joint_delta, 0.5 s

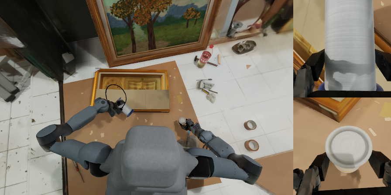R joints -74 26 -13 87 41 7 -10, 336 -301 83, 55 44 -71, 63 -78 0, 62. L joints 27 -23 40 -101 37 -10 36, 436 240 187, 34 -31 -89, -54 70 -46, 75. Camera 16 10 1446, 37 1 -93, 3 -100 0

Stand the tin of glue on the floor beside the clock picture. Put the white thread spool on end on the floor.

R480510506456481534479459 L547517547411702567418459
